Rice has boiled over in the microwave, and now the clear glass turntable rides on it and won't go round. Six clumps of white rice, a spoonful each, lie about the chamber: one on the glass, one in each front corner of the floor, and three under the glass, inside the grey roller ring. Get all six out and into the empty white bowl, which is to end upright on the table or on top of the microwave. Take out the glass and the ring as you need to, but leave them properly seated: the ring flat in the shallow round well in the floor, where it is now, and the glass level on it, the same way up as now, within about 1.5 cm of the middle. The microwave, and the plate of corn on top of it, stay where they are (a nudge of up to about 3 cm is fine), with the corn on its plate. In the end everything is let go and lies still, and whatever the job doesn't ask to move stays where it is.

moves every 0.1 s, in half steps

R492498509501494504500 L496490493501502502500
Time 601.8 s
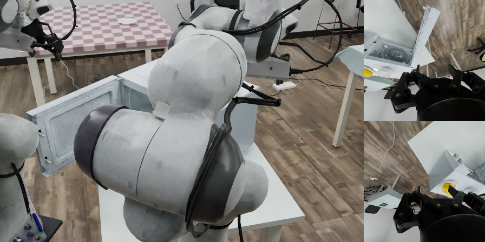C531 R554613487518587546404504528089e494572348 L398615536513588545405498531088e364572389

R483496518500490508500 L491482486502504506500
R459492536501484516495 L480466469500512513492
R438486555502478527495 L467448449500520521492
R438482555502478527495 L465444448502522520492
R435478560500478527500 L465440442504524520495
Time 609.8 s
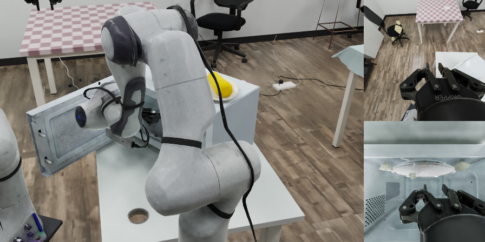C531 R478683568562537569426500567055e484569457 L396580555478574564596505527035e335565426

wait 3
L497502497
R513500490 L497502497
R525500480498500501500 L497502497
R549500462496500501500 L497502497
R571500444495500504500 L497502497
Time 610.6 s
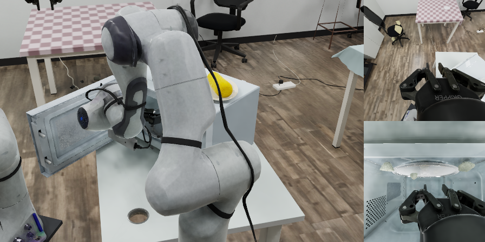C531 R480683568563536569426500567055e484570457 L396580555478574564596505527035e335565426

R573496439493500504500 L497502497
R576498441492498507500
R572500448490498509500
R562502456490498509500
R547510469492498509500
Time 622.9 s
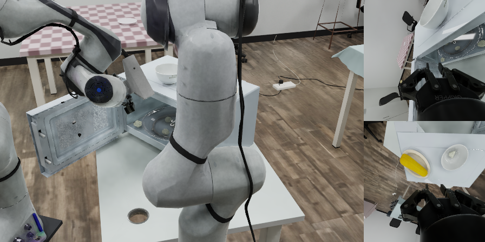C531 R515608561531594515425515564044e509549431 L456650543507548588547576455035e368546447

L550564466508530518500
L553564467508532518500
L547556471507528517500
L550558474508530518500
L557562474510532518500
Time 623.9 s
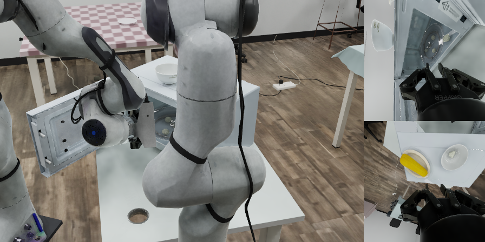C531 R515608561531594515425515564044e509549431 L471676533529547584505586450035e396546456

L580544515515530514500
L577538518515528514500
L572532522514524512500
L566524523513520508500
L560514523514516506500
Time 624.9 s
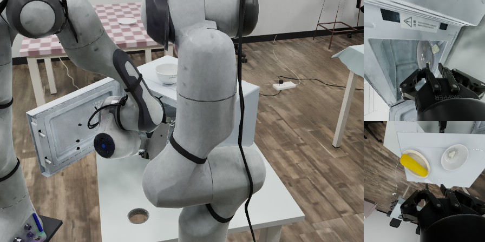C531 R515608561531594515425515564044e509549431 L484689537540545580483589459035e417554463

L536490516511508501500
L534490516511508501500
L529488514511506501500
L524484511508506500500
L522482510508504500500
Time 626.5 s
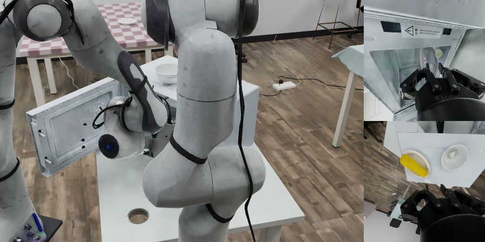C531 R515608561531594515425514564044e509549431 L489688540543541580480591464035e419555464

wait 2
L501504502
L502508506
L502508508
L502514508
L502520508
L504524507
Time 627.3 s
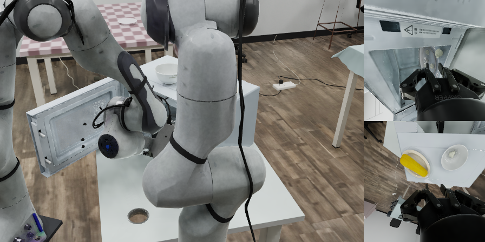C531 R515608561531594515425514564044e509549431 L489688540543541580479591464035e420555464

L504528507
L507530508
L507528508
L509530508
L508530506498498494500
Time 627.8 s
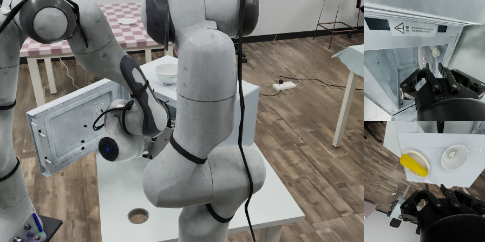C531 R515608561531594515425514564044e509549431 L488691540543541580478591465035e422557465

L509530503498498494500
L509528503498498494500
L511524501
L513518500
L512514498
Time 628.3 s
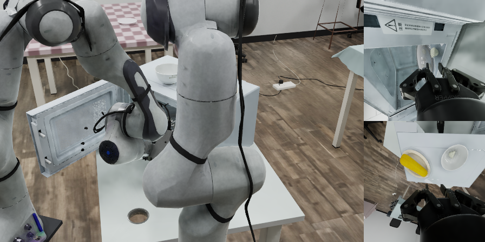C531 R515608561531594515425514564044e509549431 L488694541542541581479591465035e424558465

L512514498
L510514499
L510514499
L510514499
L508514498
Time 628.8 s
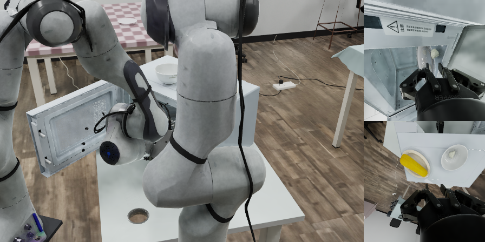C531 R515608561531594515425514564044e509549431 L489693541543540581481592465035e425558465

L504514499
L500500500500500500500
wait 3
L499502504
L501504510
L503504516
L503504522496500501500
L501504525
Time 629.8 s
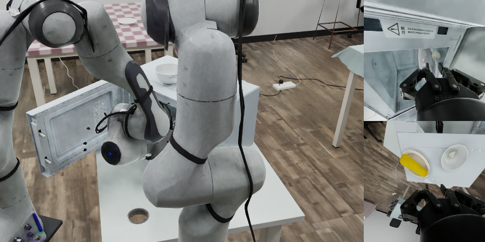C531 R515608561531594515425514564044e509549431 L491693542544539581481592466035e426559466

L500502527
L498500528
L498498528
L498496528
L499494530
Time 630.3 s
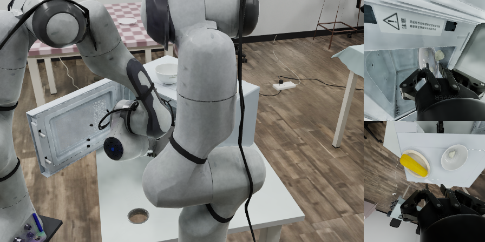C531 R515608561531594515425514564044e509549431 L492693546544540580481592465035e426560468

L499492532
L498490534
L497488532
L497486530
L495484525502498499493
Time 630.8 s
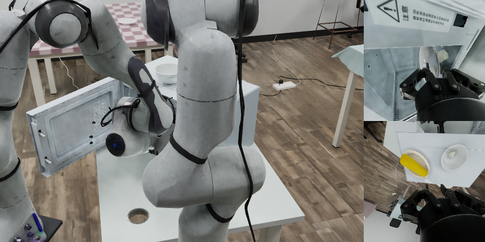C531 R515608561531594515425514564044e509549431 L493693549544541580481591464035e427561469

L493482519506498498493
L492478515511498495486
L493472513517498493492
L492470509520498490485
L494466502522498489491
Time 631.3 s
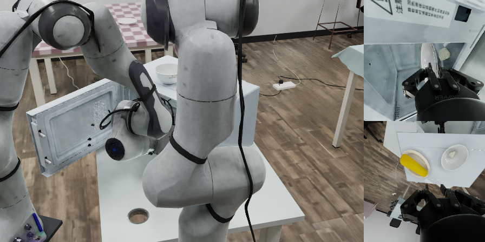C531 R515608561531594515425514564044e509549431 L492693551544536582483593468020e428562470

L494464500522500489480
L494462500520498490486
L492464500516498491487
L492466500514498491488
L489464499513498494489
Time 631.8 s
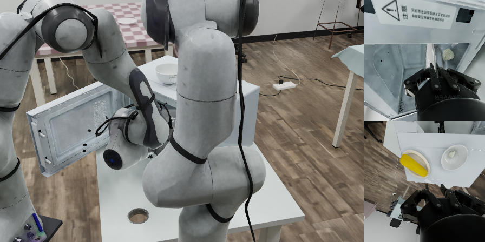C531 R515608561531594515425514564044e509549431 L493690551547523585489597479010e430563469

L488460495513496494490
L487458493513496494491
L487450492517496493491
L485444492518494492491
L483440493518494490491
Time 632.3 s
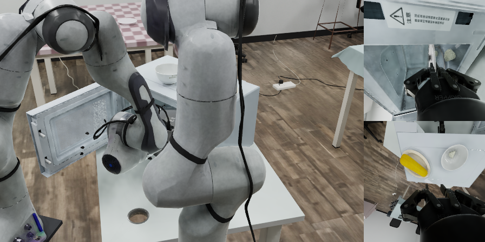C531 R515608561531594515425514564044e509549431 L493688550548517586492598484009e431563468

L481436493518492490491
L481434493520492490491
L482436497518492492491
L484440501515492493491
L482446503513492496491
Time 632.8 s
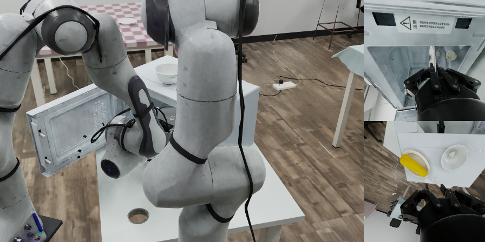C531 R515608561531594515425514564044e509549431 L493686548549513586495599489009e432563467

L483448505511492496491
L483448507511492496491
L483448505511492496491
L484454503510494497491
L487462500506496500491
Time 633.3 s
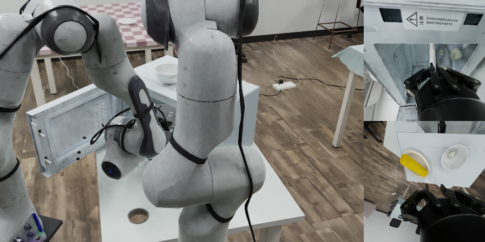C531 R515608561531594515425514564044e509549431 L491682549547508588497600492009e431563466

L491470499
L494478500
L496488501
hold
L503508501
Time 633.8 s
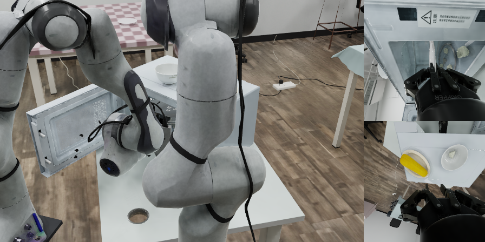C531 R515608561531594515425514564044e509549431 L490678549546507589497600494009e428560465

L505512503
L505510503
L505508503
L506506505
L506506505
L506506505
L506506498502496499491
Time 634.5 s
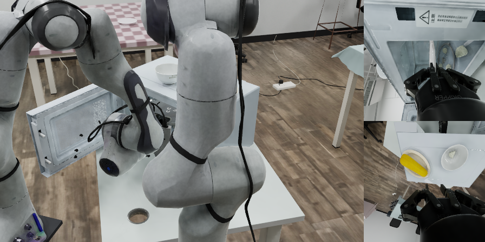C531 R515608561531594515425514564044e509549431 L490678549546508589497600493009e428560465

L506504492502492499491
L504504472504480499491
L502502453507470496491
L495500430510466497491
L486498416511466496491
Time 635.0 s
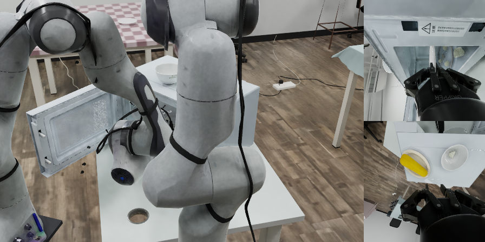C531 R515608561531594515425514564044e509549431 L488677542529506595499600494009e431561460

L486502435510476499491
L475498439510476499491
L463494440513474500491
L456490440513474500491
L458484431511474501491
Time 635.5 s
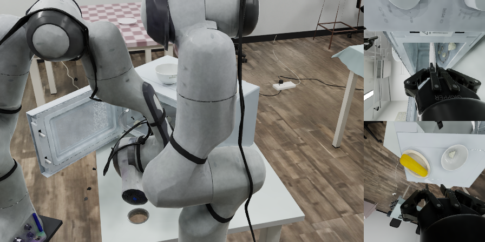C531 R515608561531594515425514564044e509549431 L481677529512502599501600498009e434562454

L459480423509474501491
L461474422507472502491
L463466421504472501491
L461456422501472502491
L459448423500470500491
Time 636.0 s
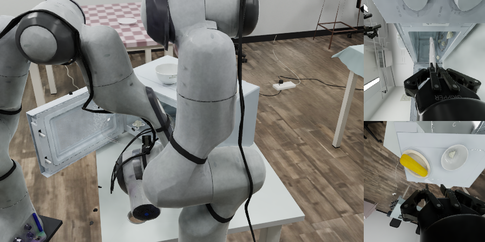C531 R515608561531594515425514564044e509549431 L474675515494502600501600498009e434562449

L452428421498470501491
L448410420498470501491
L454384439501482502491
L460364458504494501491
L464344486508510500491
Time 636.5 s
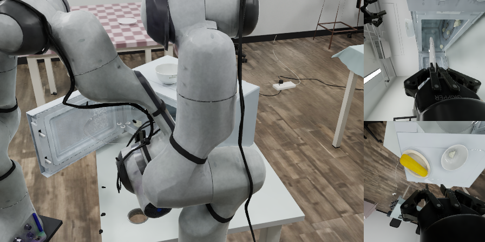C531 R515608561531594515425514564044e509549431 L468664502477505597501600495009e425556444

L459332504511518501491
L449332518511520501491
L448332527513522500491
L436352543513512500491
L425376555511502501491
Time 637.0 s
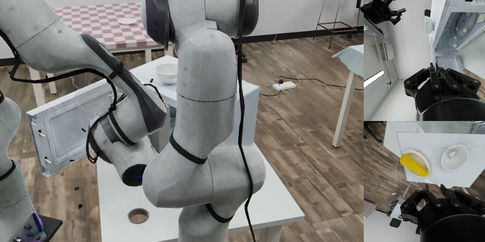C531 R515608561531594515425514564044e509549431 L460636504482503598500600497009e394546443

L418406565509492501491
L418428572509484501491
L429444568509484501491
L435448566511482503491
L437444566511482503491
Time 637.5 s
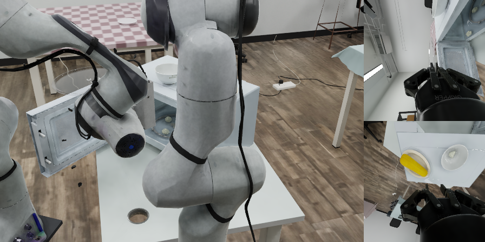C531 R515608561531594515425514564044e509549431 L446629514471505595501600495009e378545444

L438442563511482503491
L434438565511482503491
L430434566511482503491
L430432566511482503491
L429432566512482505491
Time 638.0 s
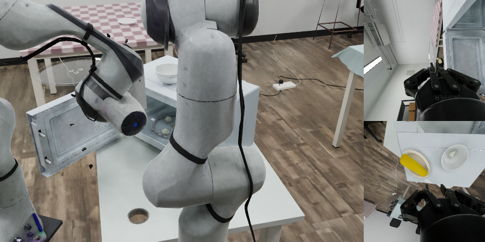C531 R515608561531594515425514564044e509549431 L433624526455505589502600495009e373546444

L428432564512480505491
L428434564512480505491
L430434564512480505491
L430432566512480505491
L433428567512480505491
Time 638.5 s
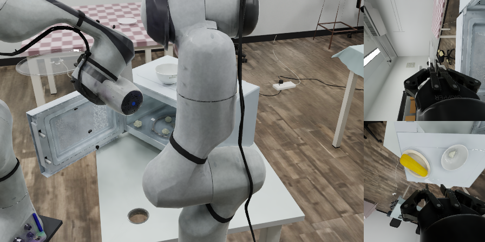C531 R515608561531594515425514564044e509549431 L419620535442505582502600495009e370546443

L434426569510480505491
L434426571510480505491
L434426571511480507491
L456436554511486507491
L456438554511486507491
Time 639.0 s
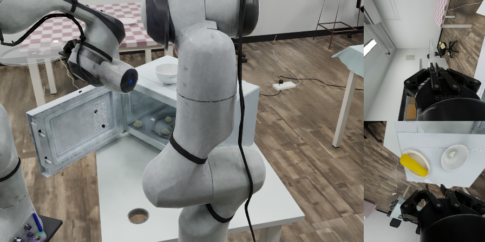C531 R515608561531594515425514564044e509549431 L405615546430506571503600495009e368546443

L455438556511486507491
L447434567511482507491
L460440559509486510491
L457440564509486510491
L458442568509486510491
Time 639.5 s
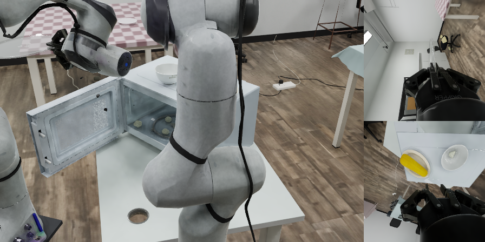C531 R515608561531594515425514564044e509549431 L393609554422507562506600496009e368546443

L452442576508484512491
L465450568508486512491
L462450573508486512491
L459448578508484512491
L453444584509482514491
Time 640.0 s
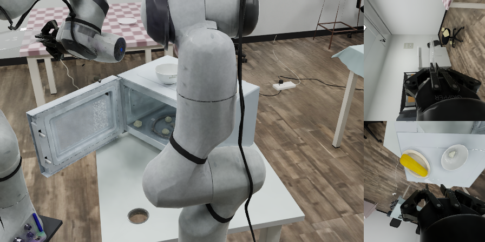C531 R515608561531594515425514564044e509549431 L382605562415508552507600496009e371546445

L463448575509486514491
L459446576507486515491
L455446579507486515491
L448444583506484513491
L457446576506486513491
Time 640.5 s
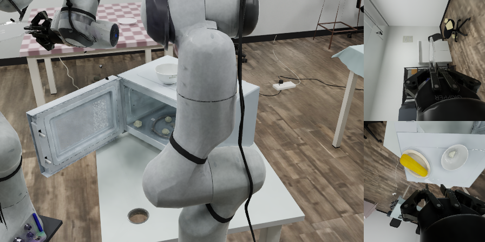C531 R515608561531594515425514564044e509549431 L371601570409508541507600497009e376545450

L461448575507486515491
L468450571507488515491
L473454567505490515491
L477458562505492515491
L482460556504494513491
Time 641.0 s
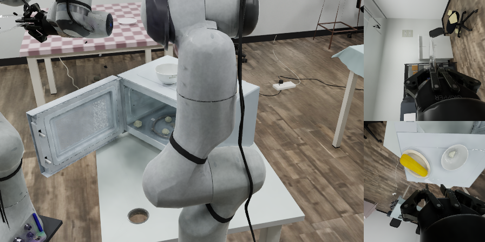C531 R515608561531594515425514564044e509549431 L362598577406507533507600498009e381545455

L486464550504496513491
L489466545504496513491
L492466542504496513491
L492468542504496511491
L494468542504498511491
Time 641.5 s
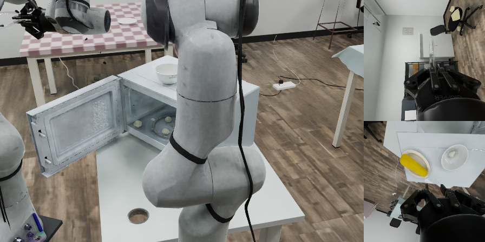C531 R515608561531594515425514564044e509549431 L359596580405506530506600498009e383546458

L492470540504498511491
L497472537504498511491
L500474534504500511491
L505476530503500510491
L507476529503500510491
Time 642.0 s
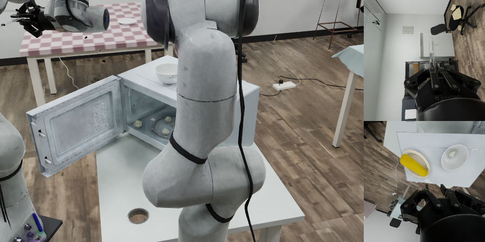C531 R515608561531594515425514564044e509549431 L357595582404506528506600499009e384546459

L506476527503500510491
L506478527503500510491
L506480525501502510491
L506484519501502510491
L506488513502502508491
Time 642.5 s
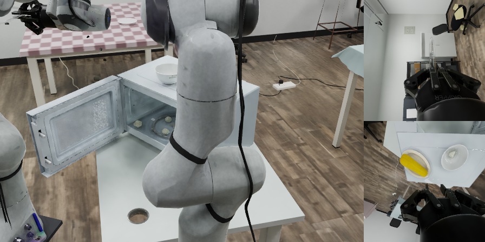C531 R515608561531594515425514564044e509549431 L358593585404503528503600499009e386546461

L504492505
L502494499
L498496494
L496496493
L496498493
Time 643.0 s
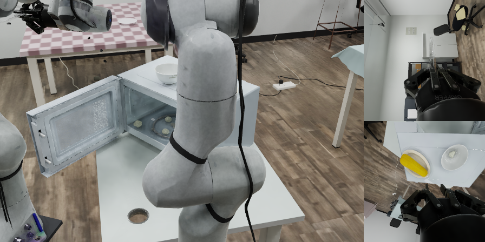C531 R515608561531594515425514564044e509549431 L359593586404501528501600499009e387546463

L498498492
R487500493498502501500 L498498492
R477502486499502503500 L500498492
R456512468497510505500 L500500494
R440522450496516508500 L500500494
R438524444496516508500 L500500494
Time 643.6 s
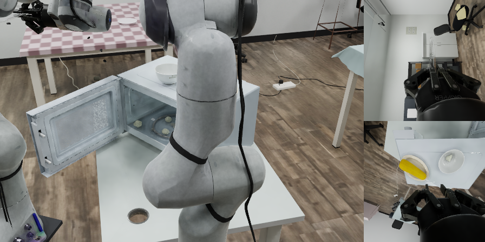C531 R510610559531594513428515567044e509549431 L358592586404501528501600500009e387546462

R435528434496518508510 L500502494
R435530426496520508510 L501502496
R433532418496522508510 L501504496
R449522432498516507500 L501504497
R450526434497514505500 L501504497
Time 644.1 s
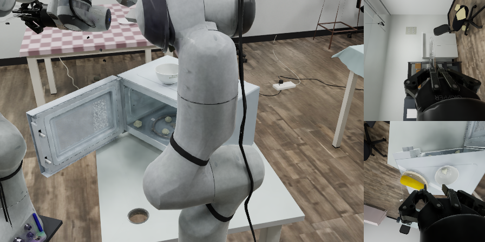C531 R498616550531595508436515575055e507548428 L358592585404501528501600500009e387546462

R449532430499516504500
R441540424499518503500
R453530437499514503500
R454536439502512499500
R458540440503512497500
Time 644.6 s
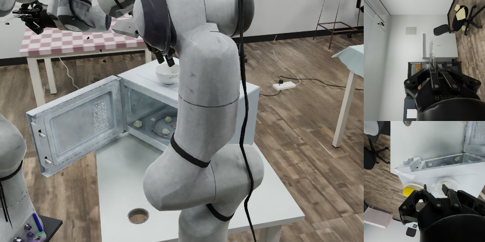C531 R489624541533594504443516581055e506547425 L358593585404501528501600500009e387546462

R453550435506514492500
R466536450506510494500
R465542456510506491500
R469548460512506490500
R464560457513506488500
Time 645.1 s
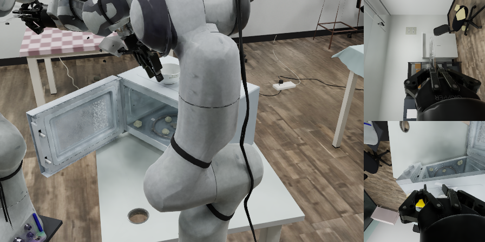C531 R481633534539592504450517585055e505547424 L358593585404501529501600500009e387546462

R474544464510504493500
R474552470513502490500
R476558478515502487500
R472572477518500484500
R476558482513500490500
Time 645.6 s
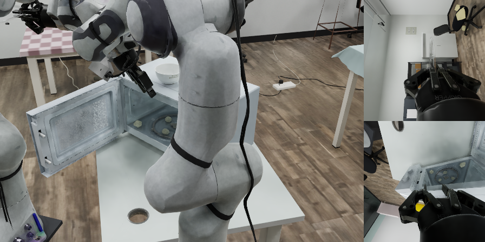C531 R476644529547587511453515587055e503547424 L358593585404501528501600500009e387546462

R478568490515498487500
R483574499516498484500
R484588503519498481500
R490598507521500479500
R498602513521502479500
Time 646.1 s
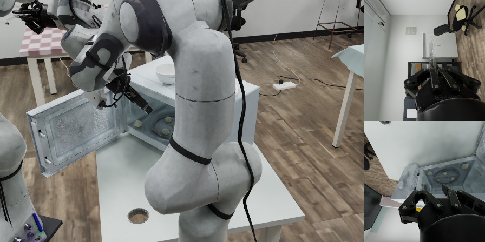C531 R473656528557580521453511588055e499549428 L358593585404501528501600500009e387546462

R505600517521504479500
R520594523519508481500
R531590526518512484500
R540582527516514484500
R531556524512512490500
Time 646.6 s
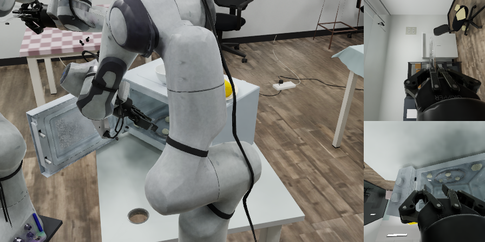C531 R478674531568568527458505591055e492555440 L358593585404501528501600500009e387546462

R530544522508512493500
R527534521506514494500
R527530519506514494500
R526528515506512494500
R521526514505510494500
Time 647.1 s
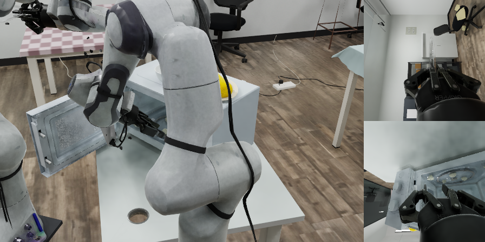C531 R484682534573564525465503594055e490559446 L358593585404501528501600500009e387546462

R518522511505510496500
R516518510503510497500
R516514510503508497500
R515512508503508497500
R515514508503508497500
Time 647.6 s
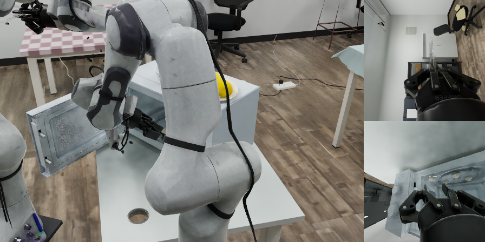C531 R487685535575562523470501595055e489561449 L358593585404501528501600500009e387546462

R513512507503508497500
R509510508501506497500
R506506506
R504502505
R504502505
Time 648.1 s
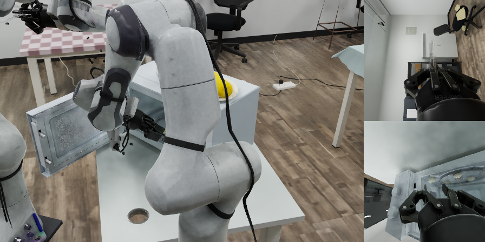C531 R488687535576562522472501596055e488562450 L358593585404501528501600500009e387546462

R503500503
R503500503
R501502504
R501504502
hold
hold
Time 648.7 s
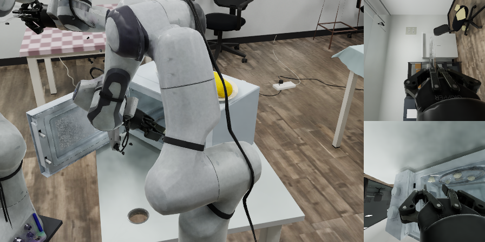C531 R488687536576561521473501596055e488563451 L358593585404501528501600500009e387546462

hold
hold
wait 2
R511504501500504500500
R522510504500508500500
R540520506501514502500
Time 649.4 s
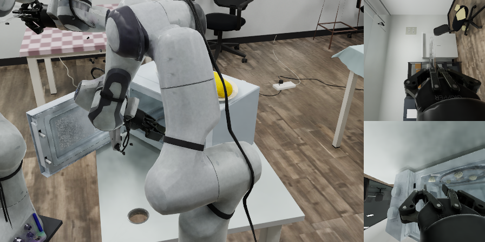C531 R490687536577561520475500597055e488563452 L358593585404501528501600500009e387546462

R547530510499518503500
R550534512499518503500
R531528507499514503500
R520530504499512503500
R509530501499510504500
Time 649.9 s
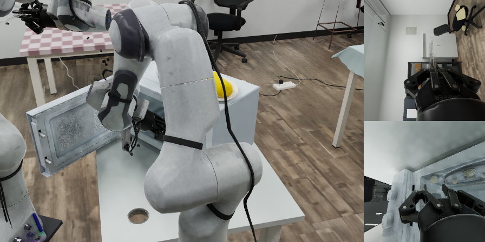C531 R499691538579560514483500598055e489566456 L358593585404501528501600500009e387546462

R506528498499508504500
R508526498497508505500
R508526498497506505500
R504522499497506505500
R501522497498506507500
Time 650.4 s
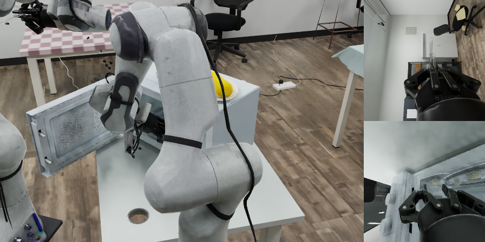C531 R501694539580559512485500599055e489568458 L358593585404501528501600500009e387546462

R499524498500504506500
R499524496500504506500
R499520496498504507500
R499516496497502505500
R499512496
